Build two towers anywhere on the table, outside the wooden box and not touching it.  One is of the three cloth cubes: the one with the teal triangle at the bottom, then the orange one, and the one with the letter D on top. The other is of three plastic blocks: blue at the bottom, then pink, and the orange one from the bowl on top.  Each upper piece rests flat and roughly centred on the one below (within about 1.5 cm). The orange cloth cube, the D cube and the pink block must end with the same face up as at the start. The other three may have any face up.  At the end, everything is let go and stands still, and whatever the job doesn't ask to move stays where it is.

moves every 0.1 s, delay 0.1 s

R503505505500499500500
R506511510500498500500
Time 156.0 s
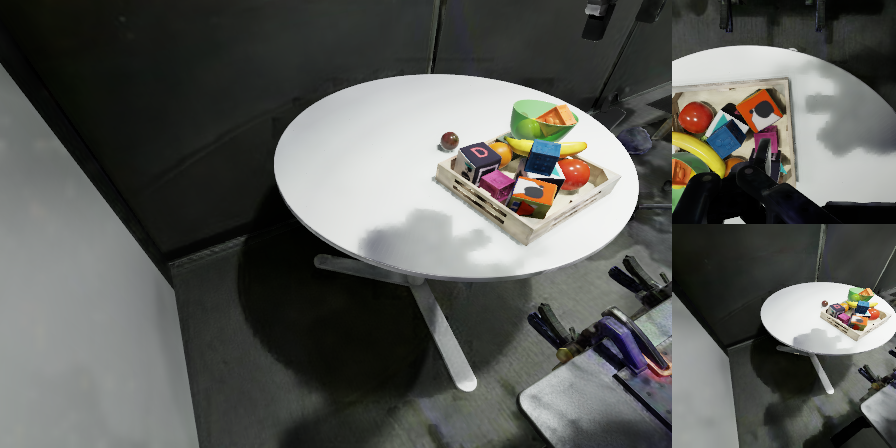C546 R584540355504600497409502459088e645458256

R512521520500495500500
R518530528501492501500
R525541538501488501500
R530548545501485501500
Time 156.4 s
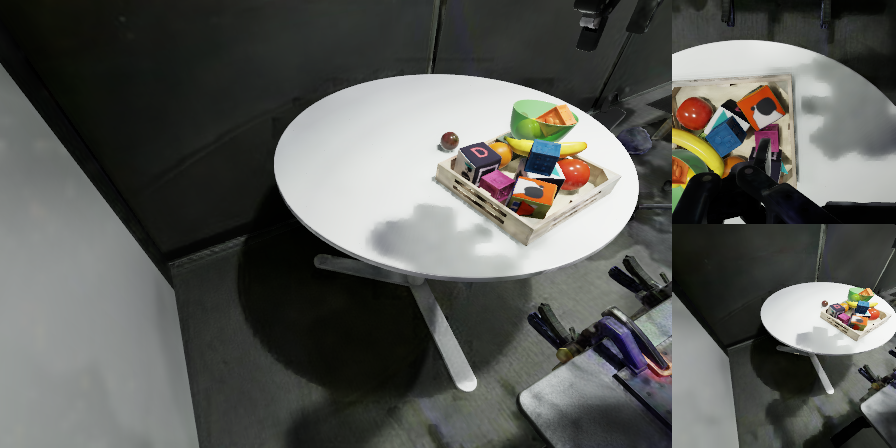C546 R587546359503600497410501456088e644458260

R533554549501481500500
R533558552501479500500
R533559552501477501500
R532560552501476501500
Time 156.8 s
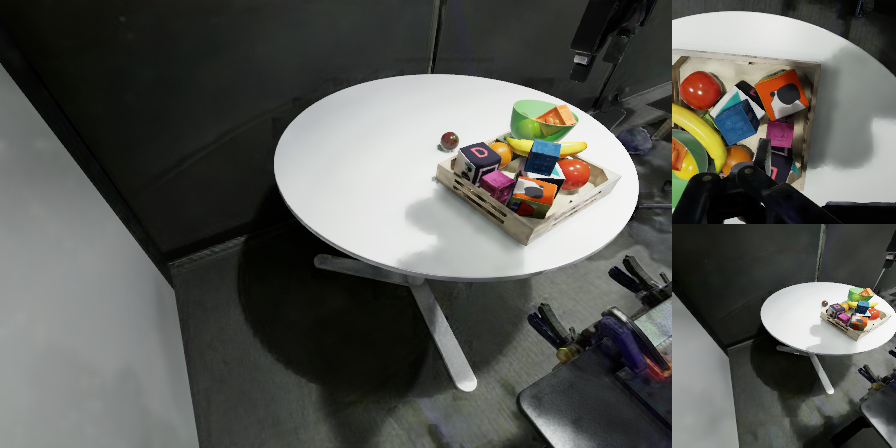C546 R596561373502600498419500442088e641457270

R532560552501476501492
R532561552501477500492
R529559550501478500494
R526557550501480500500
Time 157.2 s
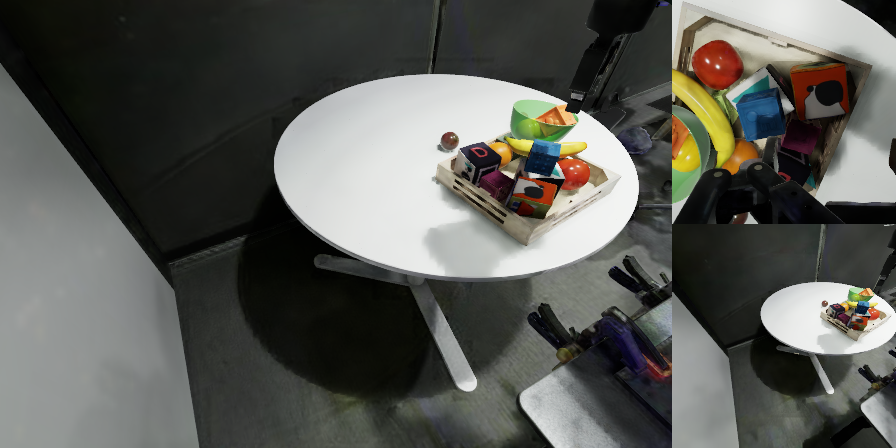C546 R606580386501600499434500425080e637459285

R520550544501484501500
R515543538501487501500
R508534529501490502500
R504527522501493502500
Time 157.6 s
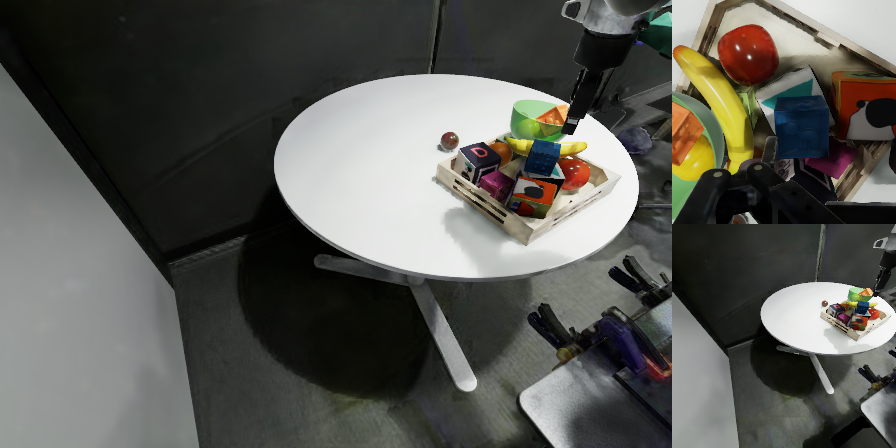C546 R613596396502600499446500416080e633463300

R501520516500495502500
R500516512500497501500
R499509510
R499504509
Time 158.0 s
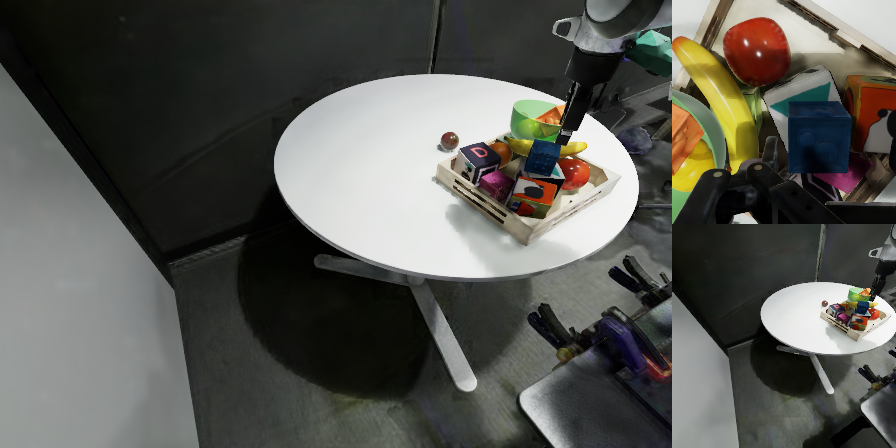C546 R614603398502600499449500414080e631466306

R499500508
R499498507
R499499506
R500500504
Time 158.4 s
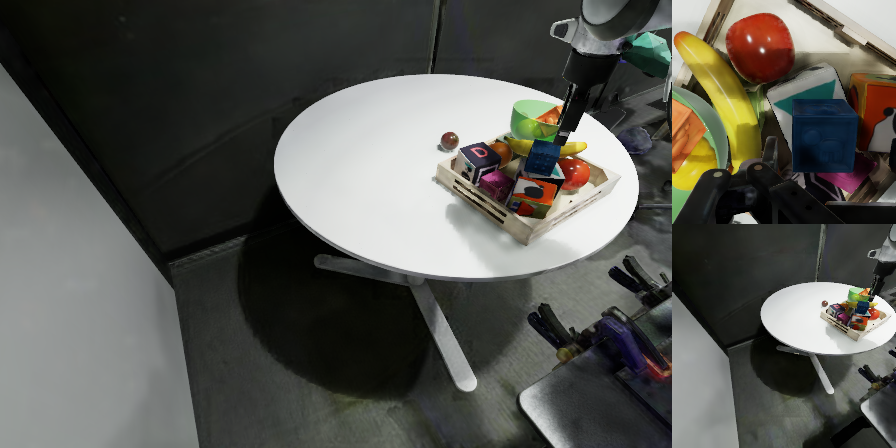C546 R614603400501600499450500413080e631467307

hold
hold
hold
hold
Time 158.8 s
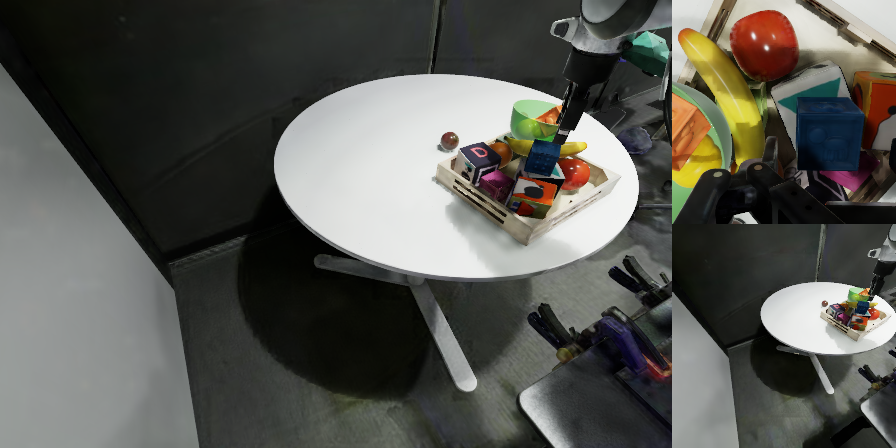C546 R614603401501600499450500413080e631467308

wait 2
R494500502
R489501505
R490506504
R493511503
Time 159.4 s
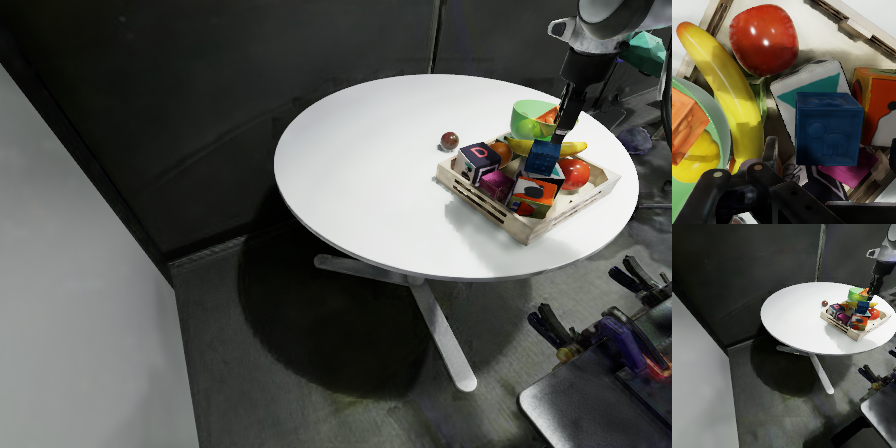C546 R612603401500600500451500413080e631468308

R498519501
R501525500
R502528500
R501529500
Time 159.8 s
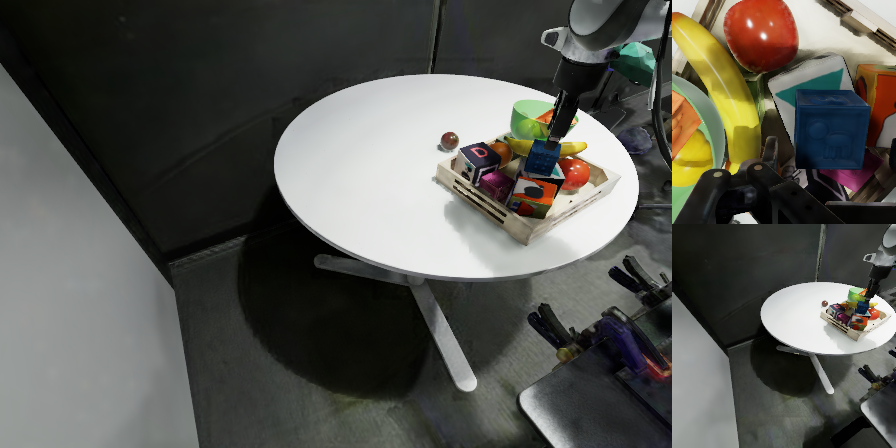C546 R611608402500600500451500413080e630469311

R501525500
R500521500
R500513500
R500506501
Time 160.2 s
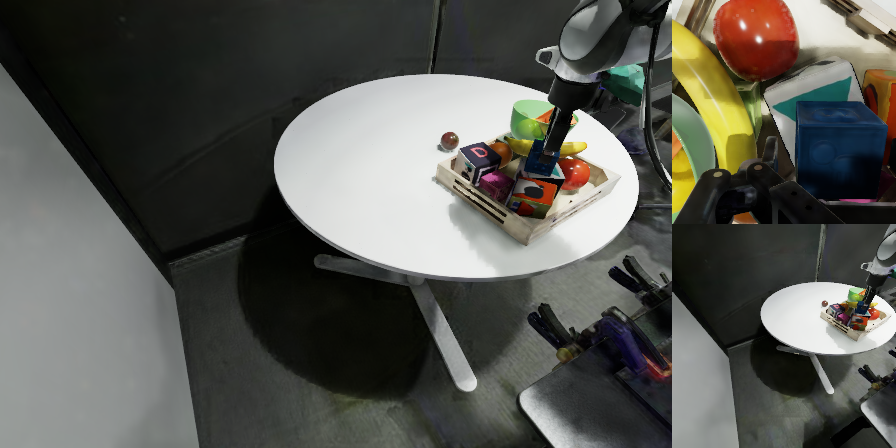C546 R612616401500600499450500413080e628472315

R500501501501500501460
R500498501501500501460
R500498500500500500460
R500498499500499500460
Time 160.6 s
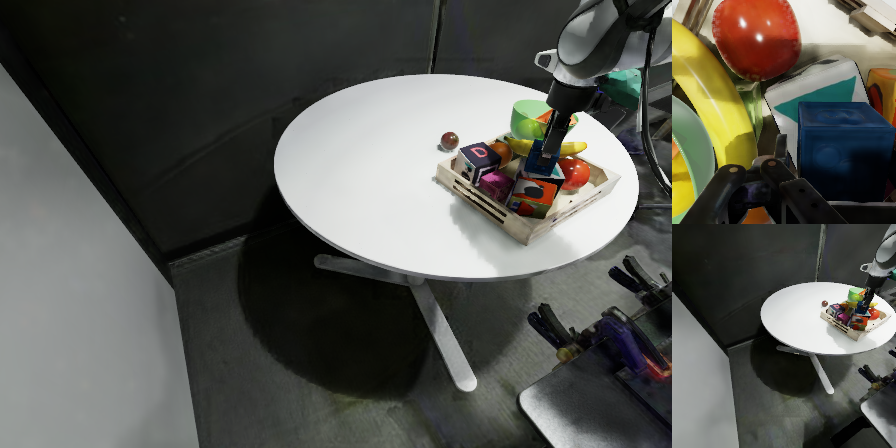C546 R612617402500600500450500413062e628473316

R500498498500499500460
R500499498500500500460
R501490497499500500460
R501482496499500500460
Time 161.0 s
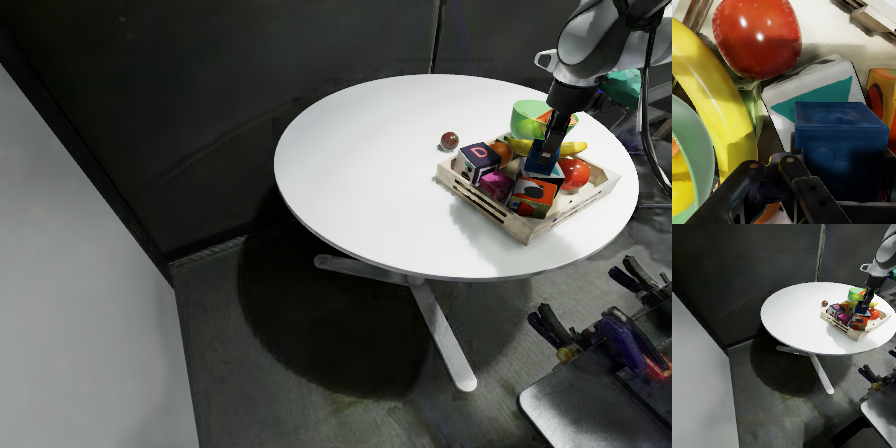C546 R612617402500600500451500413048e628473316

R504466497499504500490
R507452498499508500490
R522442506499516499490
R535437513499522499490
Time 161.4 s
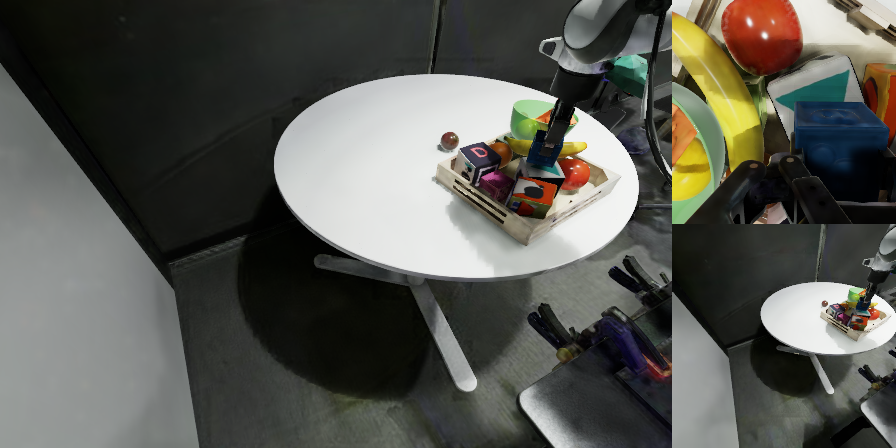C546 R612610403499600500448500415048e630471313

R552446522499528499490
R564458529498531499490
R571477534498534499490
R572492538498536499490
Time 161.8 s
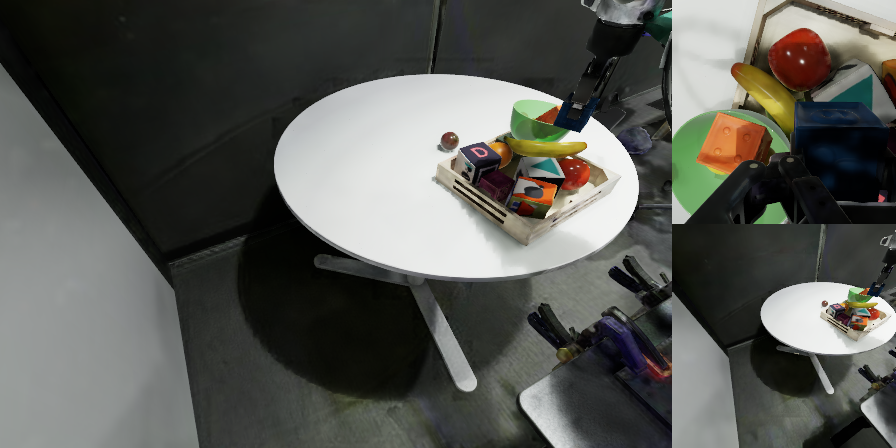C546 R627594410499600502429500430048e635467308

R569508540498537499490
R567520542497538499490
R564532543497538499490
R563540543497538499490
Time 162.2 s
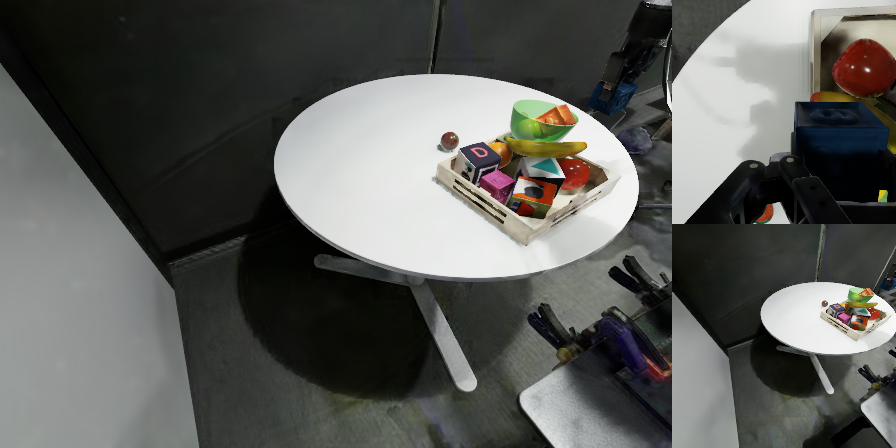C546 R650593421499600503409500459048e639471315

R558550541497537499490
R555557539497536499490
R545565534497533499490
R537570531498530498490
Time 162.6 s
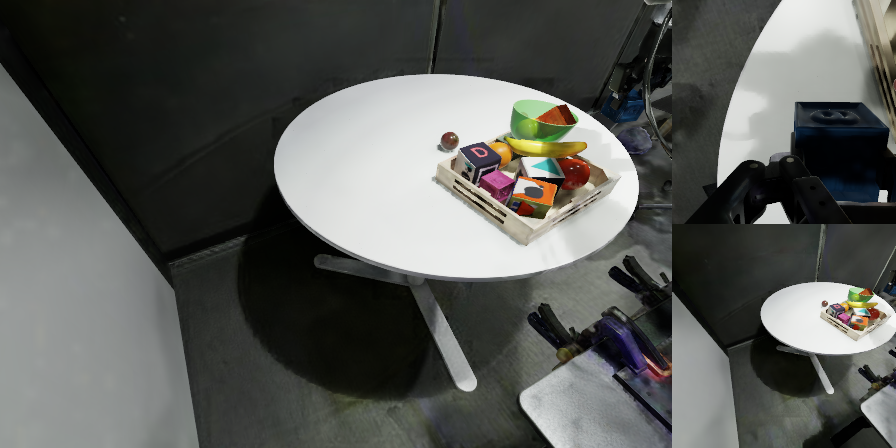C546 R668607430498600501400498493048e642482328

R525565525499524498490
R516559520499519497490
R508546515500514498490
R504535513500510498490
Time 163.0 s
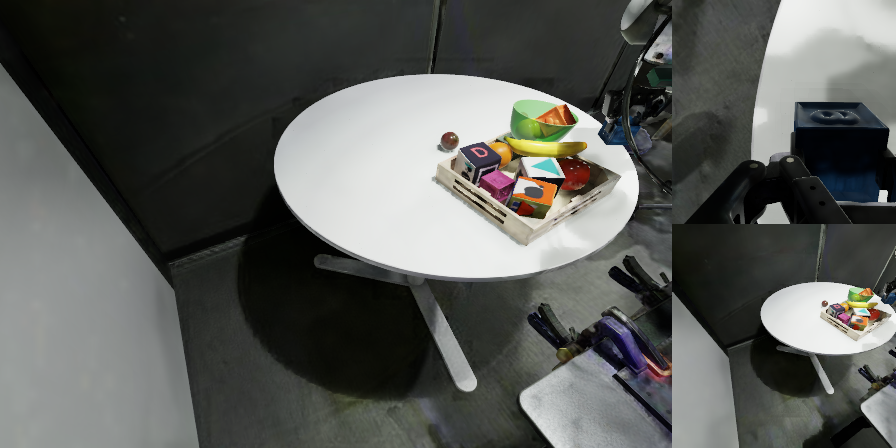C546 R676626434498600500401499515048e644496339

R502525510500506498490
R501519509500505499490
R501512507501504499490
R501507506501504499490
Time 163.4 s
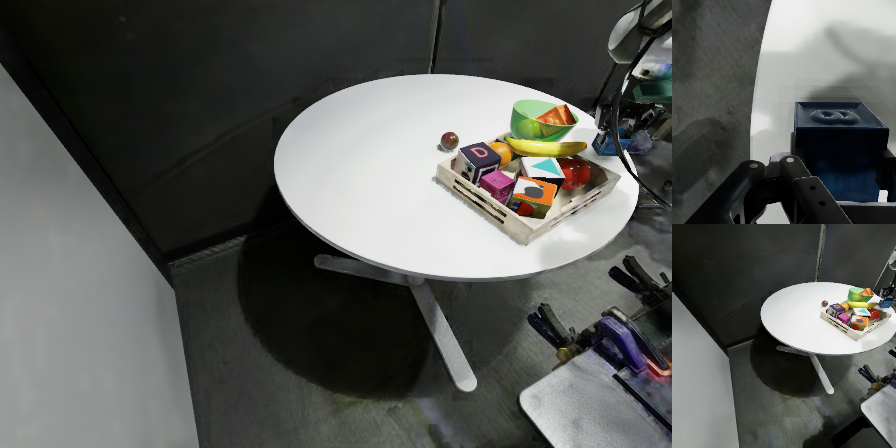C546 R676634435499600499402499519048e644502343

R501503505501503499490
R500502505500503499490
R500501505500503499490
R500502504500503499490
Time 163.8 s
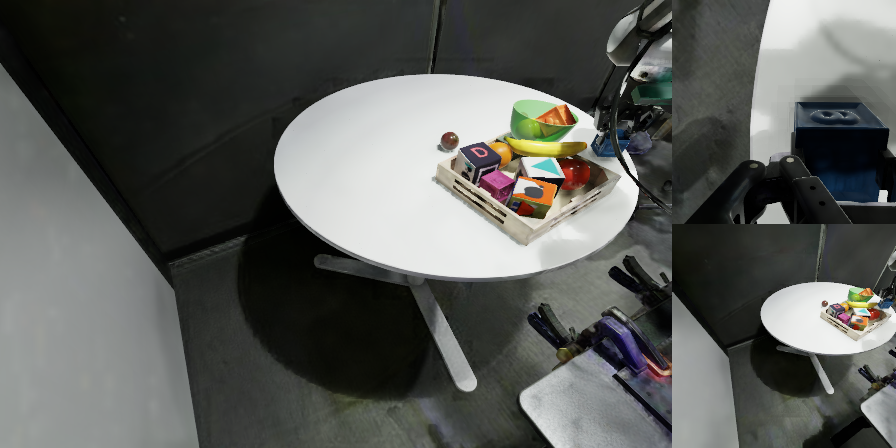C546 R677635436499600500402499520048e644503343

R500502502
R500502501
hold
hold
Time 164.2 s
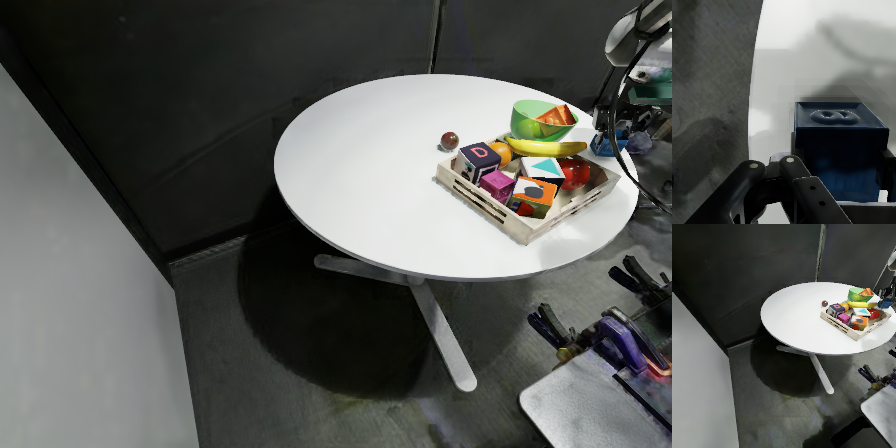C546 R676635437500600500403499522048e644504343

hold
hold
hold
R501501499
R501503499
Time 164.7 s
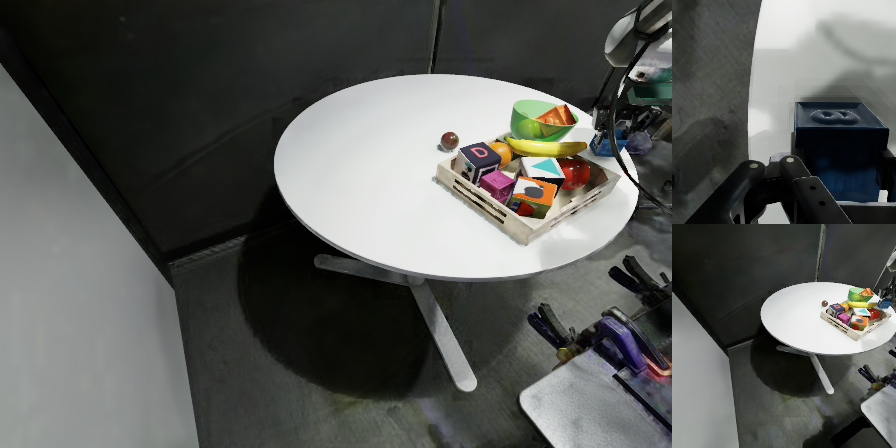C546 R676635437500600500403500522048e644504344

R500503499500500500540
R500503499500500500540
R500502500500500500540
R500501500500500500532
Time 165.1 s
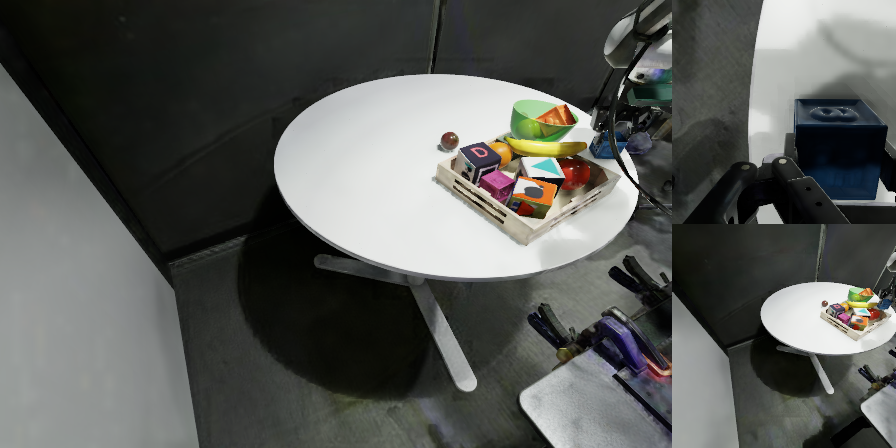C546 R677636437500600500403500522061e644504344

R499492496498500500522
R498483491497500500513
R497466492
R496450493498499501500
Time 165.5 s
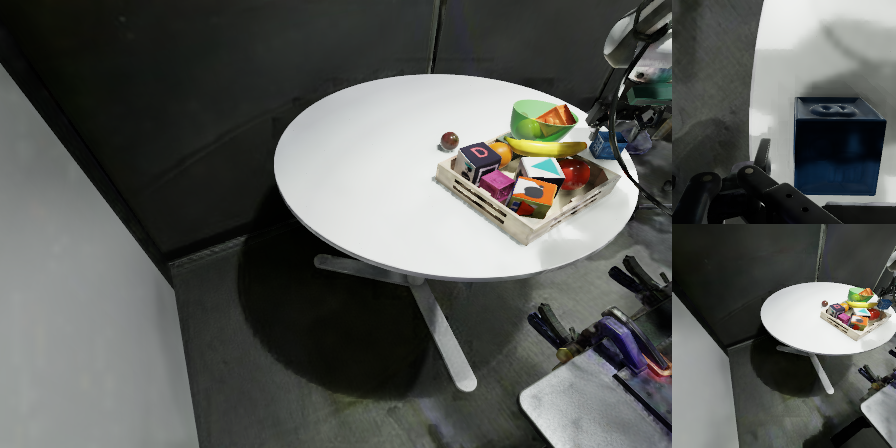C546 R677635437500600499403500522088e644503343

R486434489500499500500
R477425482501498500500
R459429466
R445436451498498501500
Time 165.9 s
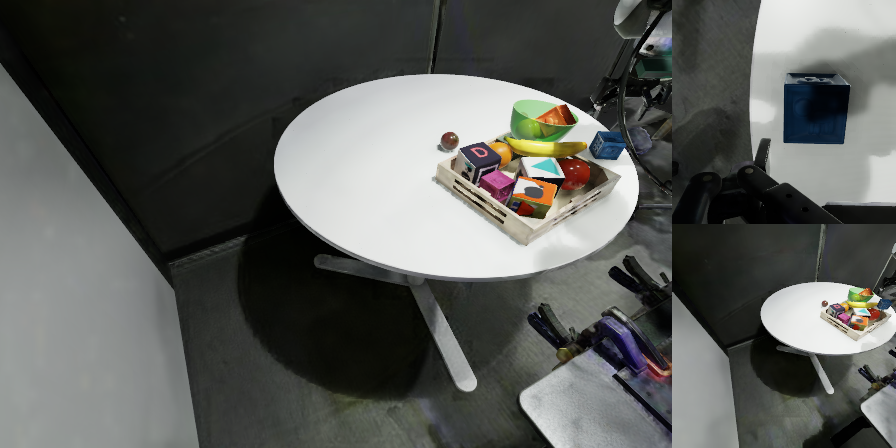C546 R674619440501600502402501521088e642495338

R434450439497497501500
R429462432497497501500
R428475429497497501500
R429484429498497501500
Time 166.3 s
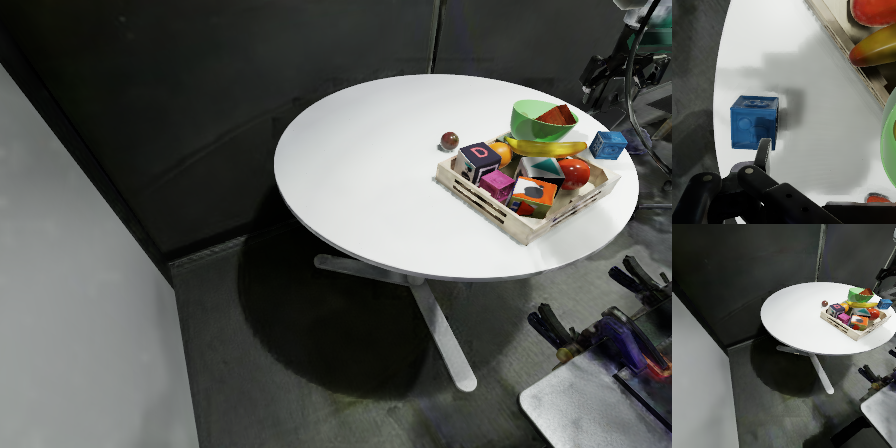C546 R654604430501600501402501518088e635481327

R431496431
R432504433500497501500
R436517438
R440527442501497501500
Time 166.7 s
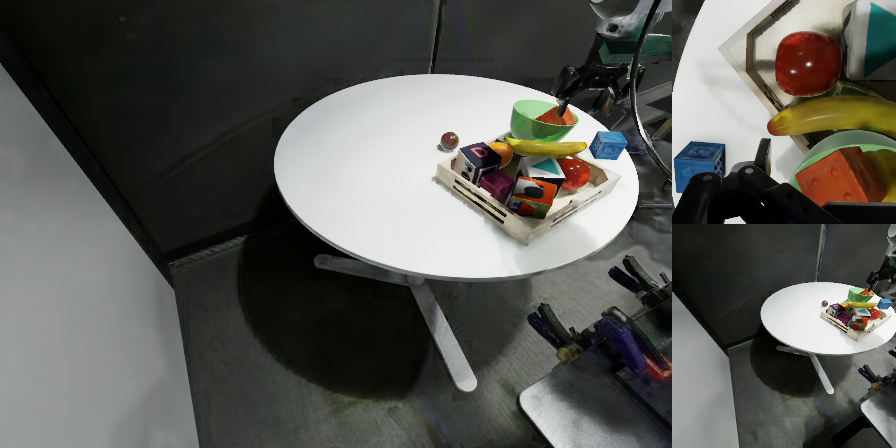C546 R631604415501600499401501515088e630473317

R456534453
R470538463
R486534475
R496532484
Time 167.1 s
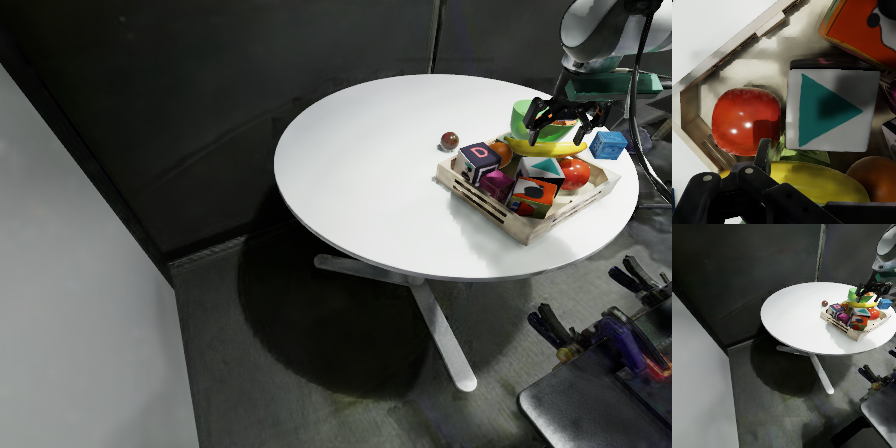C546 R615614403501600500401501512088e625473315

R501526490
R501521493
R501513494
R500507495
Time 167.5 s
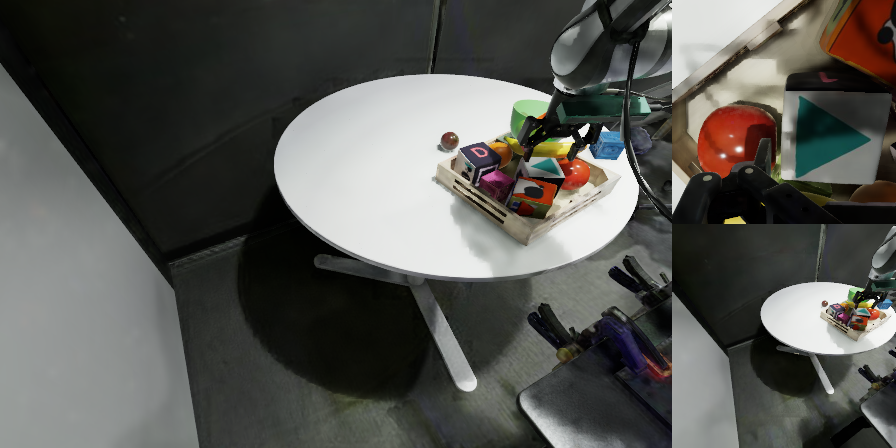C546 R614622402502600500401502512088e623475318

R500503495
R500500496
R500500495
R500500495
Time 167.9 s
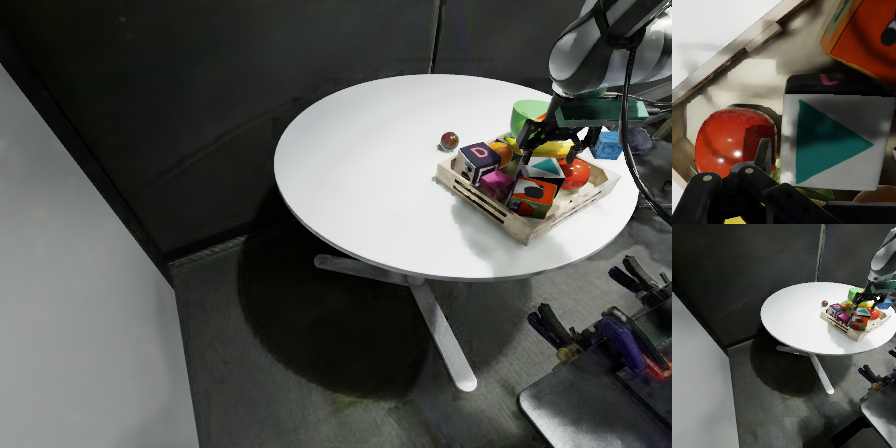C546 R614623401502600500401502512088e623476318

R501500495
R501500495
R501499496
R501499497
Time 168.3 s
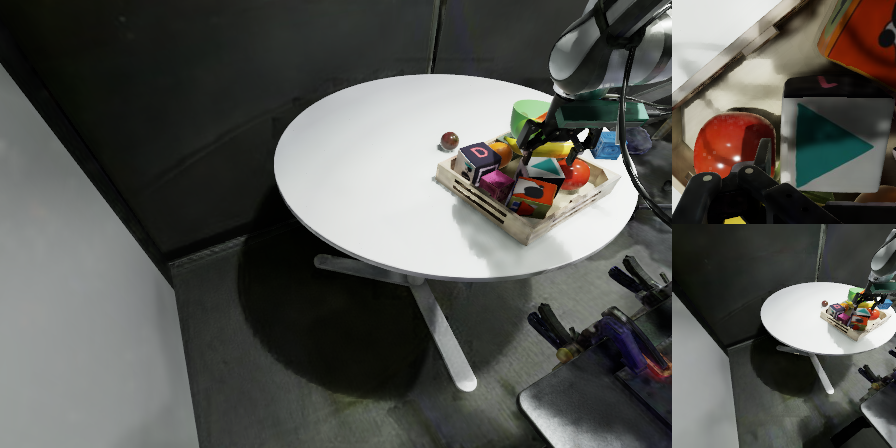C546 R614623401501600500401501514088e623476318

R500498498
R500497499
R500497499
R500497499
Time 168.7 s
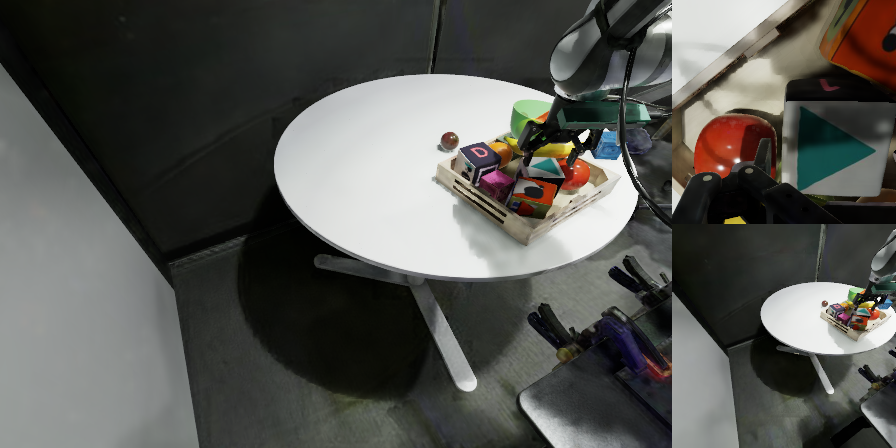C546 R615623400500600500401500513088e623476318

R500498499
hold
hold
hold
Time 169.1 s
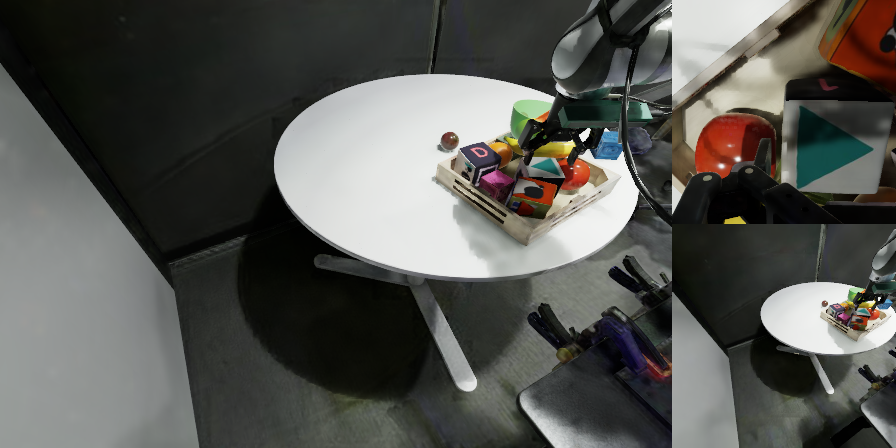C546 R615623400500600500401500513088e624475318

hold
R498504499
R496507498
R497512498
R499516500
R500520502
R501523504
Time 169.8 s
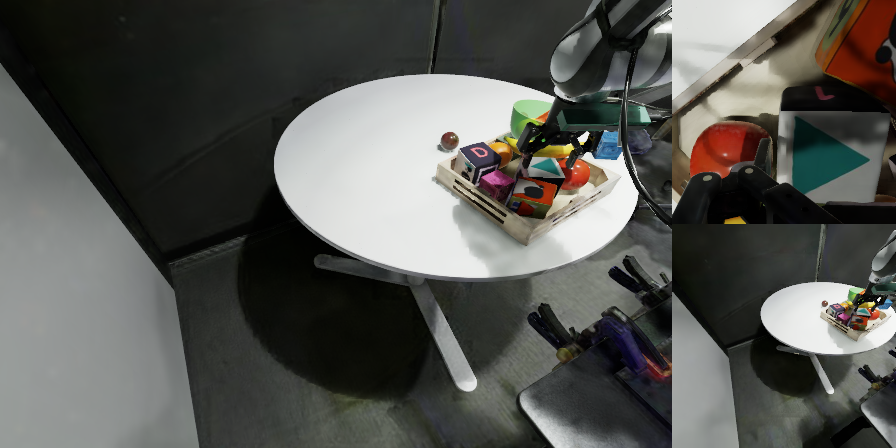C546 R614624399500600500401500512088e623476318

R501522505
R501520505
R500515506
R500511507
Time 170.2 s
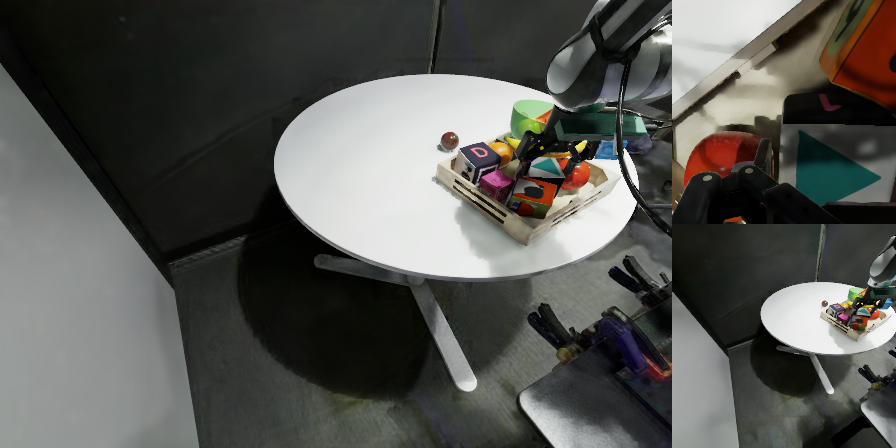C546 R614628398500600500401500513088e623477320

R499508508
R499507508
R499506508500499499460
R499506508500499499460
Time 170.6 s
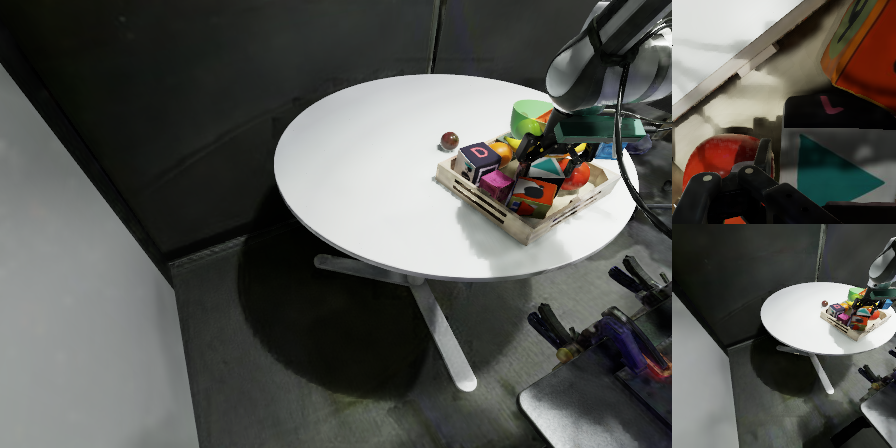C546 R614629398500600500401500513087e623478321

R499505508500500499460
R499505506500500499460
R500504503500500499460
R501504501499500499460
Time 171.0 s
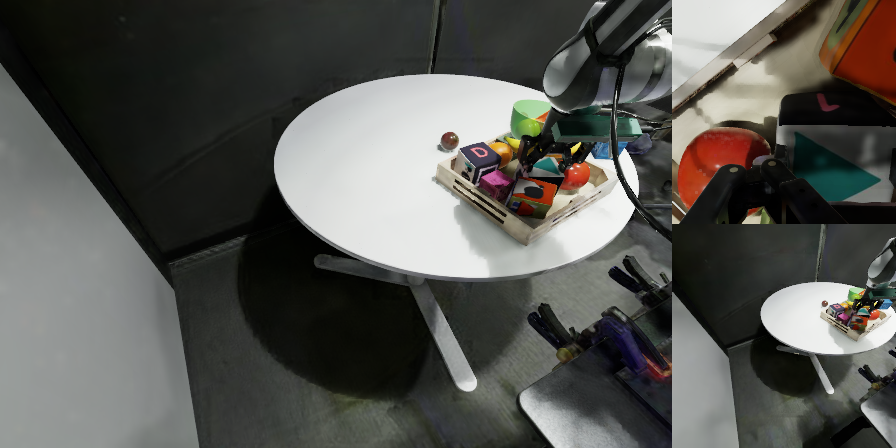C546 R614629400500600500401500512067e622479322

R502495497498500499460
R503486492496500499490
R503469493496500499490
R503453494496500499490
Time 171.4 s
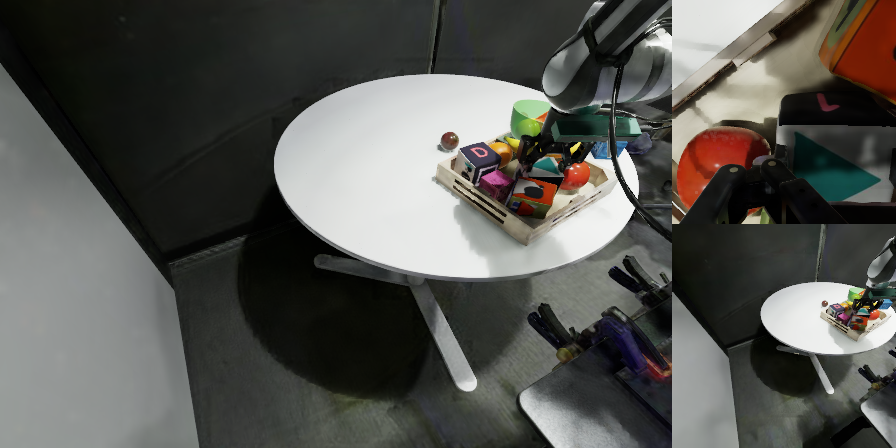C546 R614629400500600499401500512067e622478321

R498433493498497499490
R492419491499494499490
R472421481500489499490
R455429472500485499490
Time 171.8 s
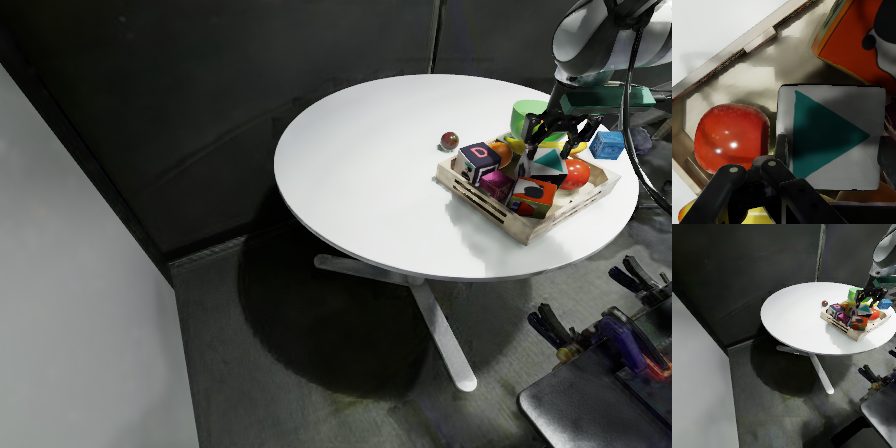C546 R612614401499600498400500507063e625473314

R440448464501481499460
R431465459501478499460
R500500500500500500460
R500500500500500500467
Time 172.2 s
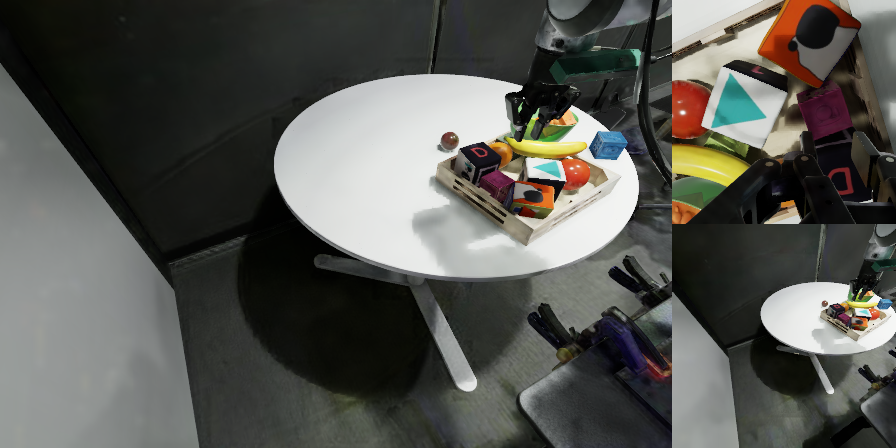C546 R592600396498600500401498488028e625467304

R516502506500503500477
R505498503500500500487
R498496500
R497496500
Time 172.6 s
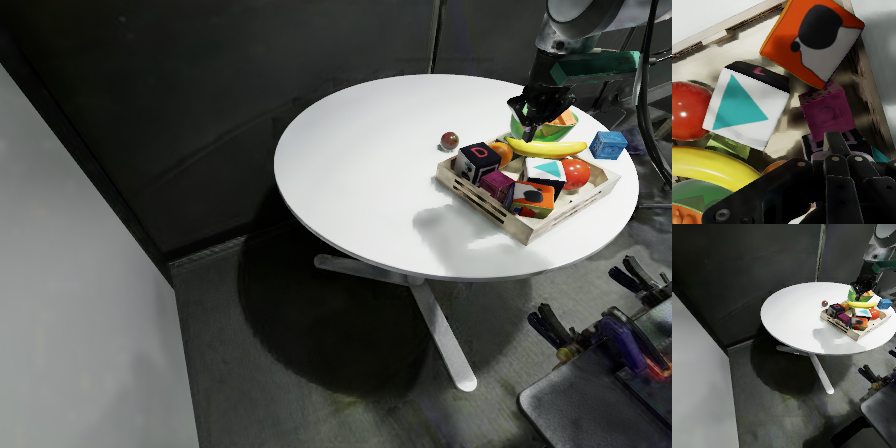C546 R595601397498600499401498489000e625467305

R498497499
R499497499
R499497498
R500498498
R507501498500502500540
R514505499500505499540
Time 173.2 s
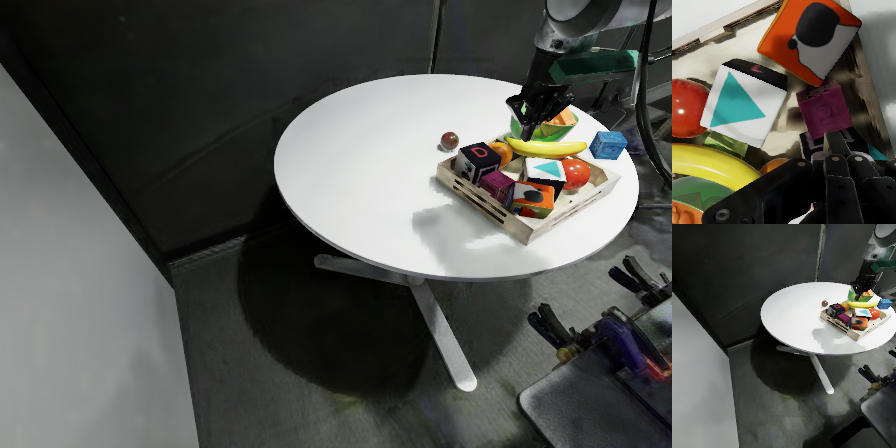C546 R594600397498600500401498489002e625467305

R527512499500511499540
R537520499500516499540
R545530499500523499540
R549537500501527499540
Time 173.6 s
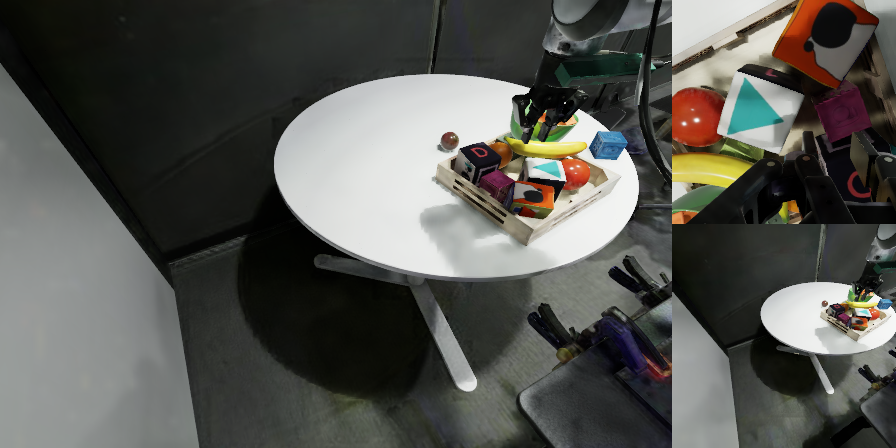C546 R601603398499600499400499497036e626467306

R542539499501526498540
R534539499501523498538
R521534498501518499528
R512530499501514499519
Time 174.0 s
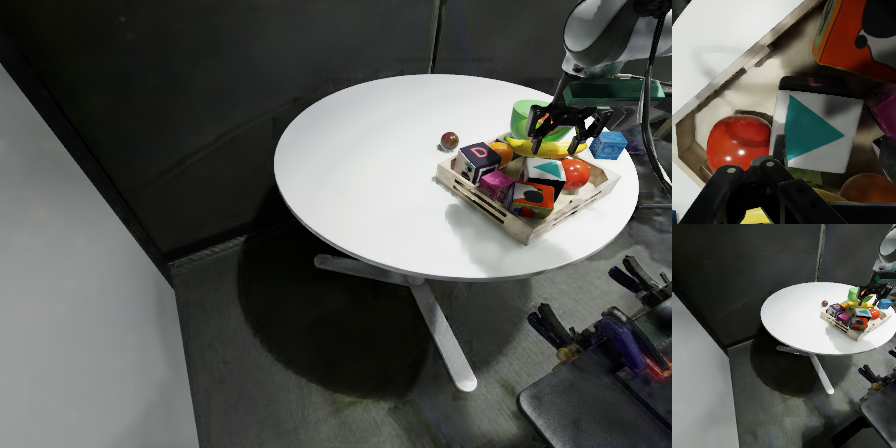C546 R613613398500600499402500519074e626470311

R507524499501509499510
R504520499501507499500
R503513500501505500500
R501507500501504500500
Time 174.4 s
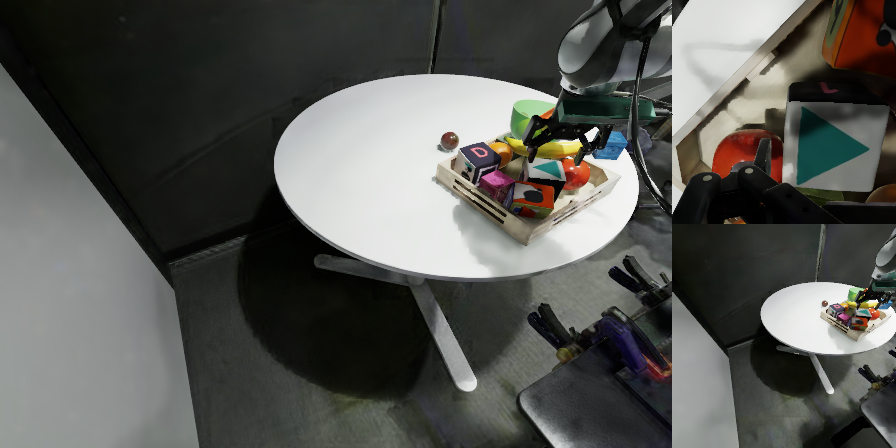C546 R615620397501600499403501525088e624473315

R500503501501504500500
R500502501501504500500
R500501501501504500500
R500501501501503500500
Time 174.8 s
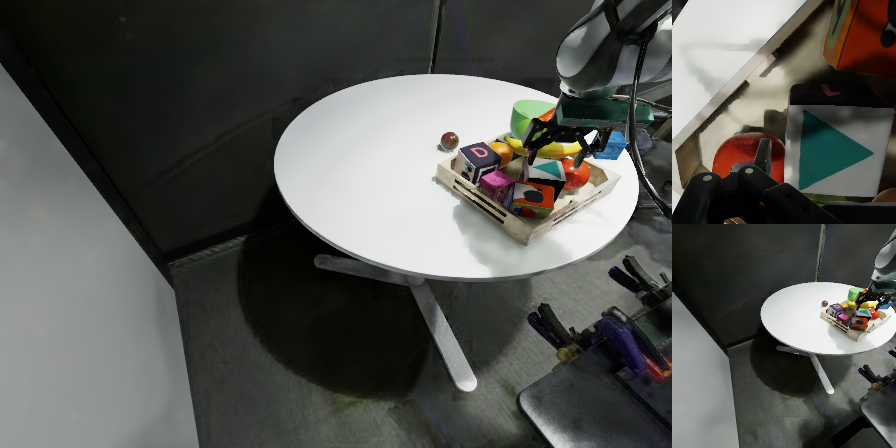C546 R615621397501600499403501526088e624474316

hold
hold
R502502499
R502501499
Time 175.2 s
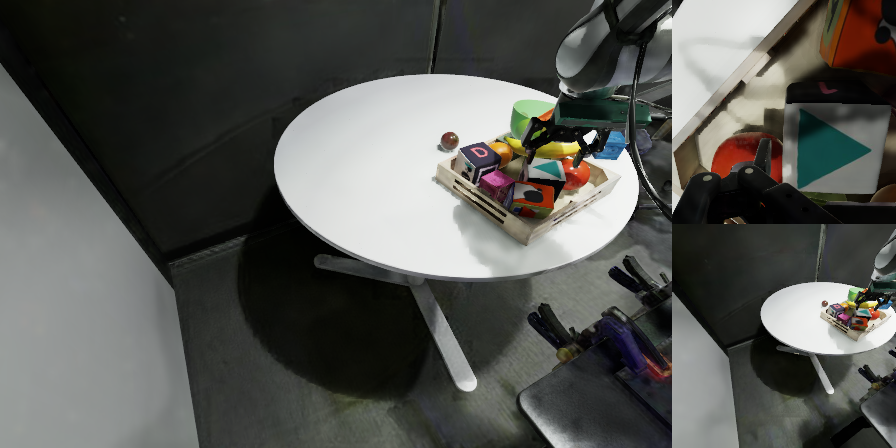C546 R615621398500600499404501528088e624474316

R501501499
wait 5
R498503500
R495506501501499500500
R496510501
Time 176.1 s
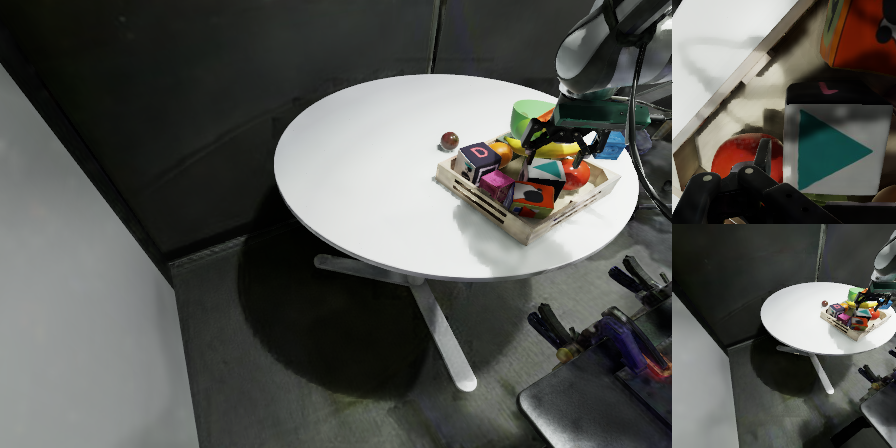C546 R615622398500600500404501528088e624474316

R499514500
R501516499
R501517500
R500515500
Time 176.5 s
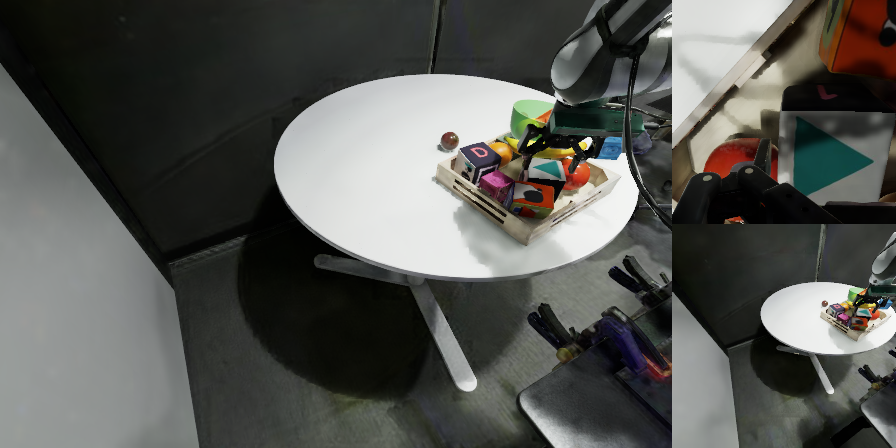C546 R614625397501600500404501527088e623476318

R499513501
R499508502
R499504502
R498501503
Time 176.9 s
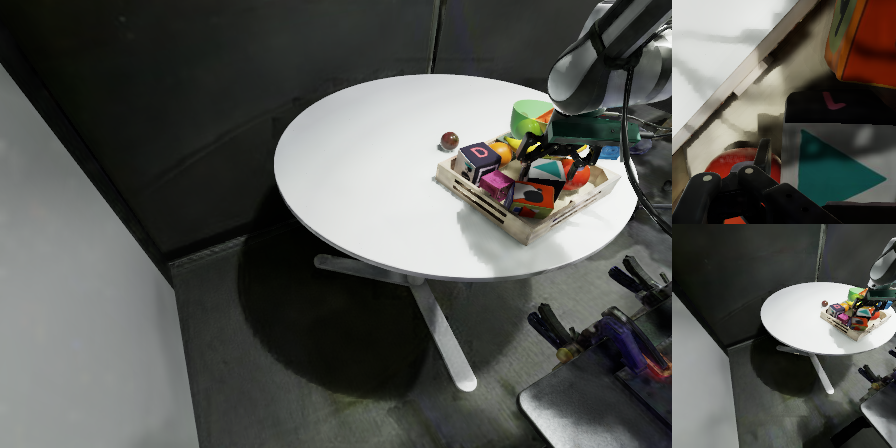C546 R615629397502600500404501527088e622477320

R498500503
R498500503
R498500503
R498500503
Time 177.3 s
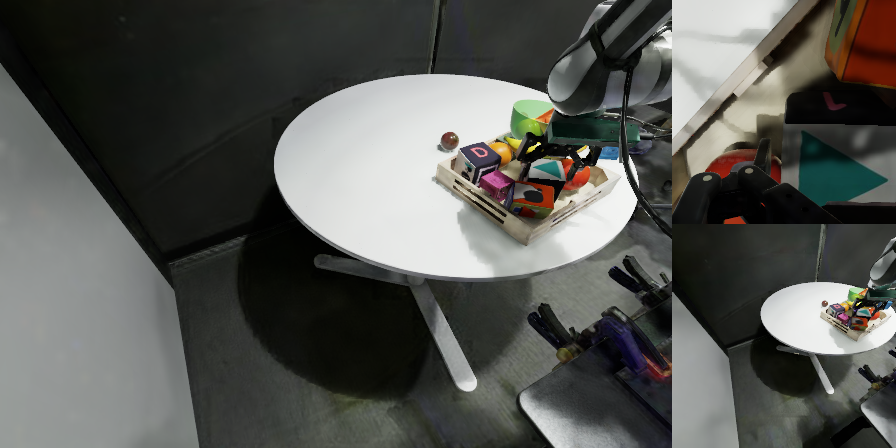C546 R615629397501600500404501528088e622478320

R499500503
R499500503
hold
hold
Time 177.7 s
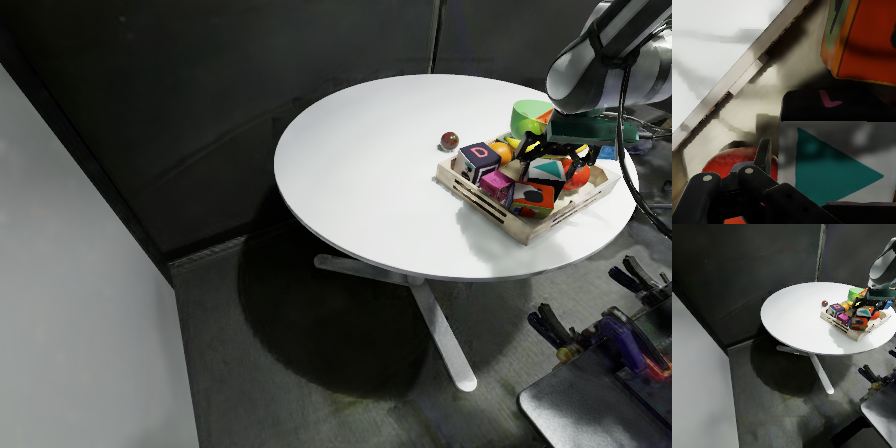C546 R614629398500600501404500528088e622478320

hold
hold
hold
hold
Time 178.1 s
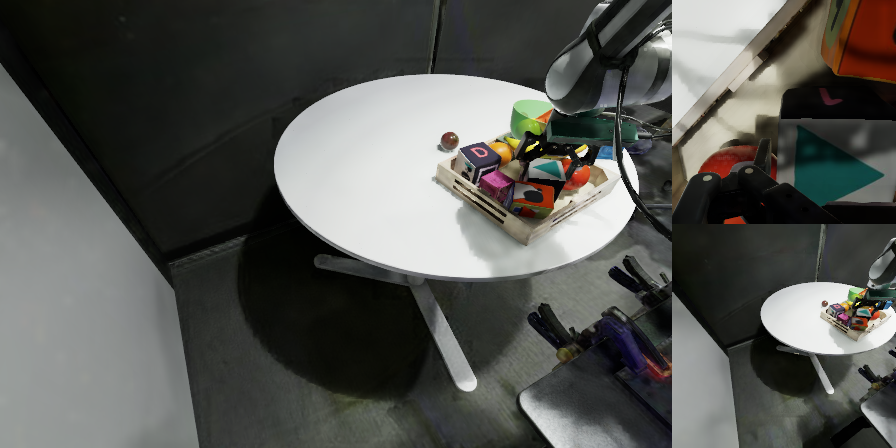C546 R614629398500600501404500528088e622478321

hold
R500499499499500500460
R500498499499500500460
R500498499499500500460
R500499499499500500460
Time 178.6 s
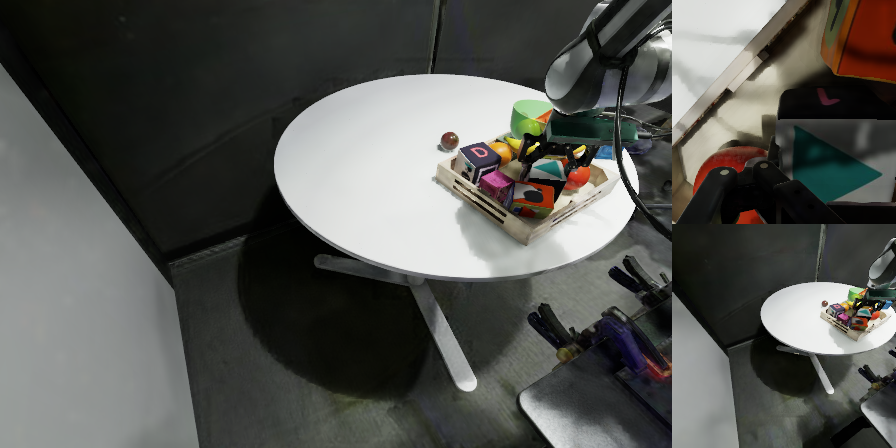C546 R614629398500600500404500528071e622478321

R501499498499500500460
R501499498500500500460
R502491494498500500460
R503482490496500499490
